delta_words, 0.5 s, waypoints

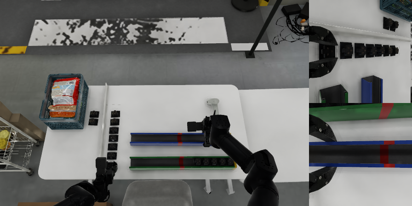R 269 1322 426, 0 100 0, 1 0 100, 62. L -260 1326 286, 0 79 61, 100 0 -1, 32. Camera 1362, -1 90 45, 100 1 0

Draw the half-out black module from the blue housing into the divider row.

R left 1 near 1 tipaway 0 close 41 L left 1 down 8 away 4 ccw 1 close 32
